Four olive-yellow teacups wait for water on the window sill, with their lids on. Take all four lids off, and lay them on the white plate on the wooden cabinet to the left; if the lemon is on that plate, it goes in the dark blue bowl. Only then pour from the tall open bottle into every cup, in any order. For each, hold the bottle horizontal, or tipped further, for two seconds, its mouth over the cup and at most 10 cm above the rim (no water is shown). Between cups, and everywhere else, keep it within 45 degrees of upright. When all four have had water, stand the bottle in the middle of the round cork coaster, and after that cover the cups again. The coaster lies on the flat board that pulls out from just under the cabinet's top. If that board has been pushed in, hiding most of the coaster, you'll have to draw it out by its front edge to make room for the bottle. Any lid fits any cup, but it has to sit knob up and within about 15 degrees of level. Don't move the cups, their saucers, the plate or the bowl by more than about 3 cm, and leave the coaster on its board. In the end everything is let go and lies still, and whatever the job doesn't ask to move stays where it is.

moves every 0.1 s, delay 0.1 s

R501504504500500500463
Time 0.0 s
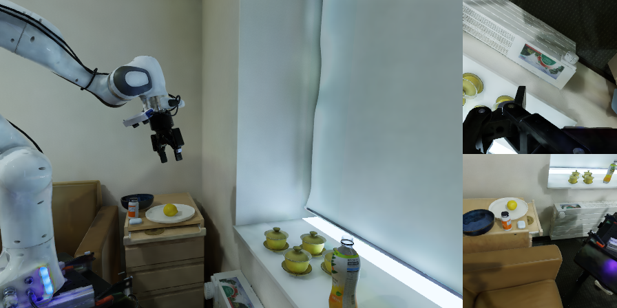C508 R455545475522598497430517569085e352460399

R501507509500501500463
R503518522500502501466
R505527536501504501476
R507541554502506502484
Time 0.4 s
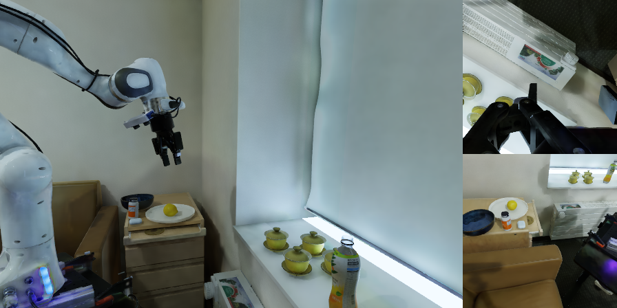C508 R455547477521598497430517569059e354459401

R508551566502508503493
R511557576502510505500
R513560581502512506500
R516561584502513506500
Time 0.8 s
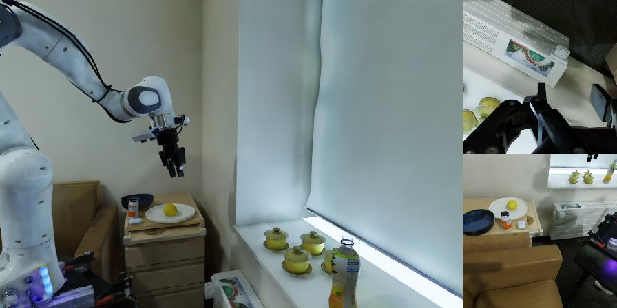C508 R456561492519598497434515574048e365455414

R517562585502513506500
R517563586502514506500
R517563586502514506500
R516563587503515506500
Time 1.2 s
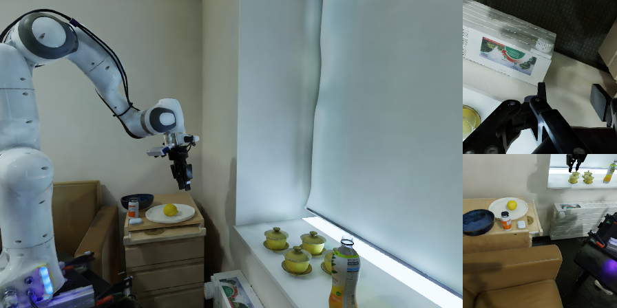C508 R458579514514599496443511581048e384457434

R516563587503515506500
R516563587503515506500
R516563587503514506500
R517563587503514506500
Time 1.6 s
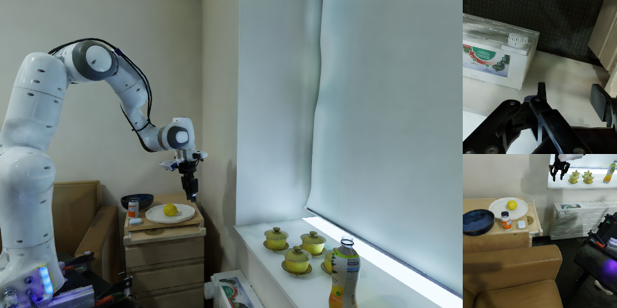C508 R461597535508600497453507588048e400468454

R517563587503513505500
R516564585502512505500
R515564582502512504500
R512560568501510504500
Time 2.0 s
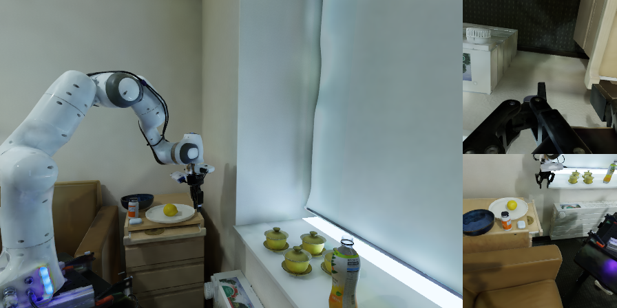C508 R464615557503600499463502593048e410486471

R511556555500508503500
R510543537500506502500
R509531524500504501500
R507516515500503501500
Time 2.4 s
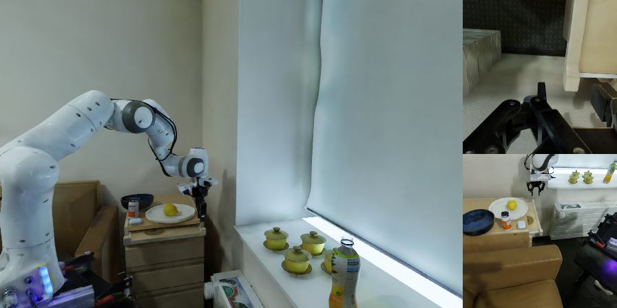C508 R466632571500600500468500595048e415504482

R505504510499503501500
R503497507
R502495505
R501495504
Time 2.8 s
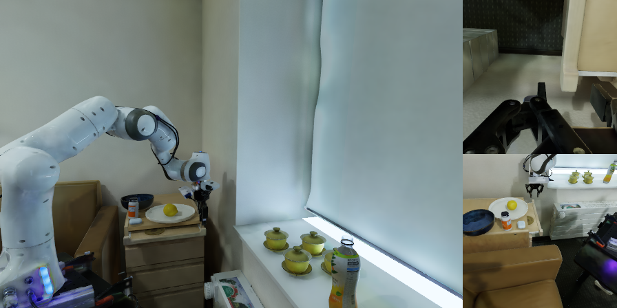C508 R467635573500600500469500595048e416509483

R500497503
R500498503
hold
hold
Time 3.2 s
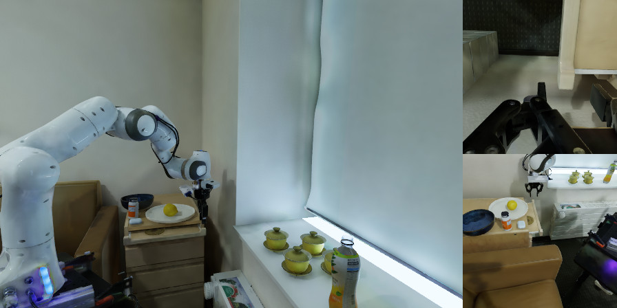C508 R467634574499600500470500595048e416510484

hold
hold
hold
R502503501
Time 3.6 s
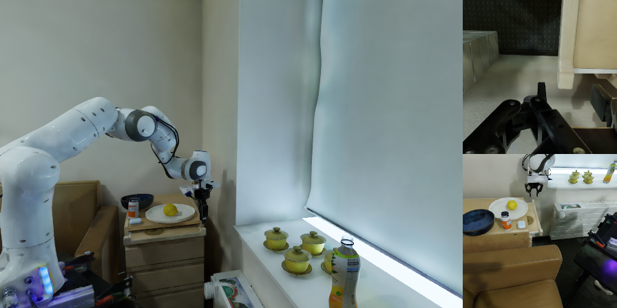C508 R467634574500600499471501596048e416510484

R504506503
R506515505
R508523506
R507530506
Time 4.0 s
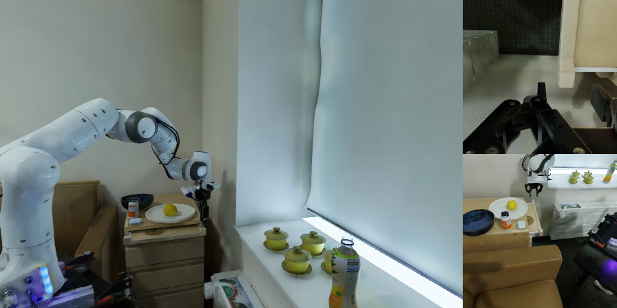C508 R468636574500600499471501596048e416512485

R505533505
R503528504
R503521504
R503511505
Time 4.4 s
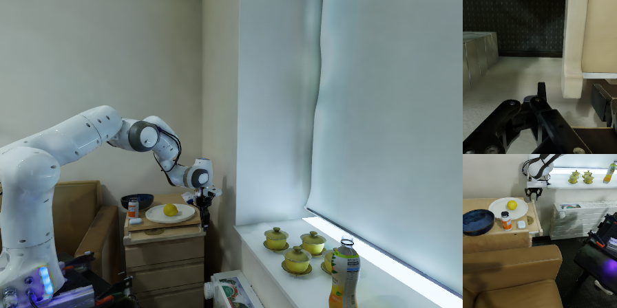C508 R469645574499600498472502596048e417519486

R503504505
R503500505
R503499504
R503499503
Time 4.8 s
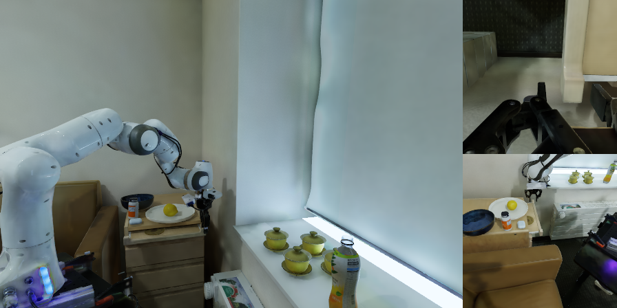C508 R469647575499600498472502596048e417522487

R502500502
R502501501
hold
hold
hold
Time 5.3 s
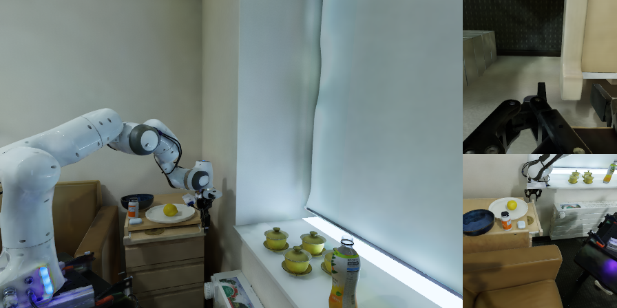C508 R469647575499600499472501596048e417522487

hold
R500499500501499500479
R500499500501499500479
R499499499500500500482
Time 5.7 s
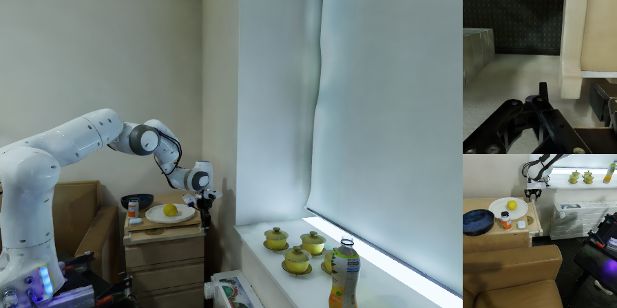C508 R470647576500600500471500596040e417522487

R499499498500500500491
R500500495
R501500492
R503500483
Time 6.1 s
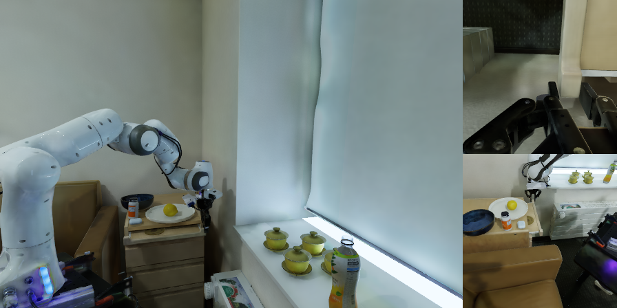C508 R470647576500600500470500596026e417522487

R505499475
R508497464
R511494453
R512492446
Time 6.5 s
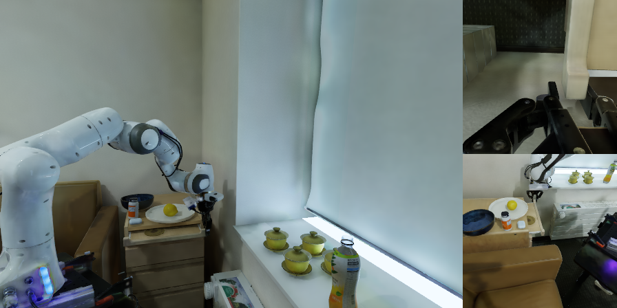C508 R472649571501600501470500596026e419520485

R511491443
R508490443
R506490445
R504489446
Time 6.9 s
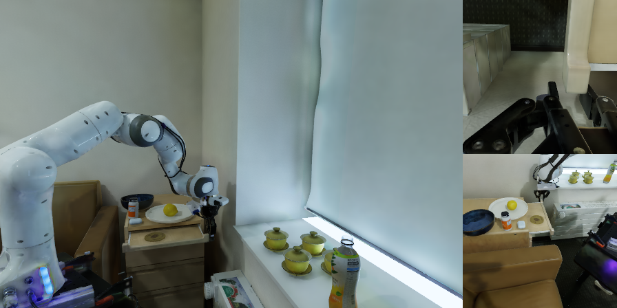C508 R479650557501600500471500596026e422514480

R504489447
R504490448
R504490448
R503490452
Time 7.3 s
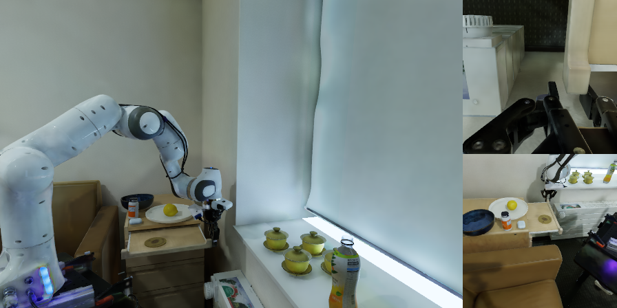C508 R483650543501600500471500596026e425508475

R502490457
R499490468
R497490477
R494490487
